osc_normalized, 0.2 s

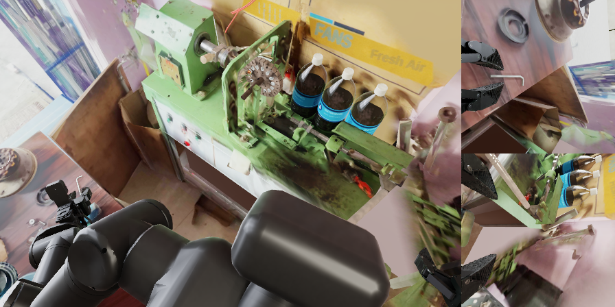R 378 -333 306, 79 23 -57, 27 -96 0, 95. L 92 730 14, 44 65 -62, 83 -56 0, 25. Camera -17 32 1067, 43 24 -87, 49 -87 0

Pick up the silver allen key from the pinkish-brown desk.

[0.000, 0.000, 0.000, 0.000, 0.000, 0.000, -1.00, 0.002, -0.001, -0.011, -0.001, 0.001, 0.000, 0.49]
